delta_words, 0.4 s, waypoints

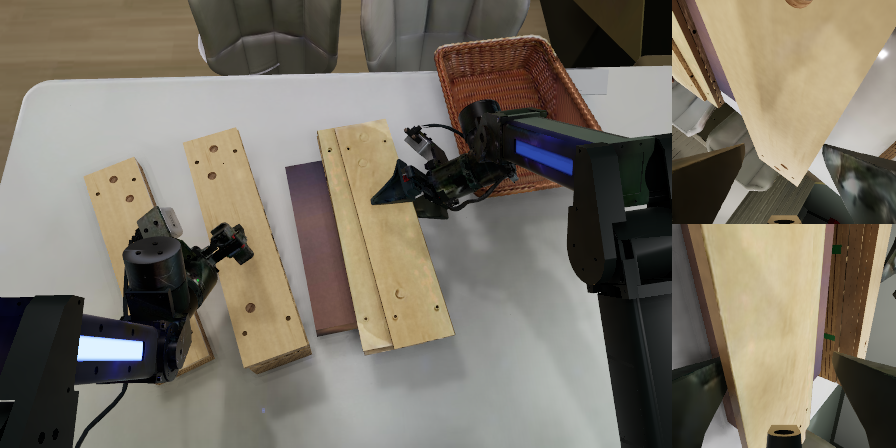R 85 712 332, -80 58 -13, -58 -81 -10, 75. L -168 682 263, 19 63 76, -77 57 -29, 65. Camera 800, 0 92 39, 100 0 0

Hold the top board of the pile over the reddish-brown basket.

R up 3 tipleft 1 open 1 L right 1 down 2 near 2 tipaway 0 open 1
